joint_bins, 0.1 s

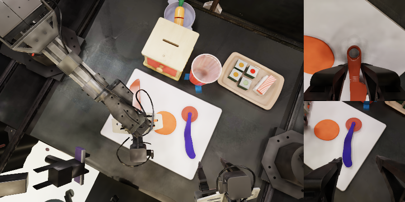R joints 52 1 33 -45 79 126, -123 -190 138, 60 43 -67, 58 -81 0, 57. L joints -16 26 5 3 62 41, -98 56 26, 5 3 -100, -52 85 0, 22. Camera -137 -9 707, 18 8 -98, 43 -90 0

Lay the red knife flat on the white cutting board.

128 128 128 128 128 128 255 128 128 128 128 128 128 0
